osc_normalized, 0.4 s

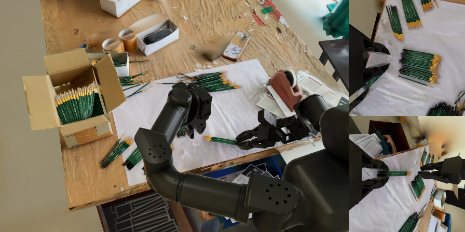R 377 70 27, 38 64 -67, 87 -50 1, 20. L 454 230 62, 0 -1 -100, 27 -96 1, 30. Camera -194 543 1149, 56 -19 -81, -33 -94 0

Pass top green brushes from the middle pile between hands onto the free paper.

[0.003, 0.002, -0.009, 0.000, -0.005, 0.000, 0.62, 0.039, 0.084, -0.060, 0.012, 0.000, -0.136, 0.36]
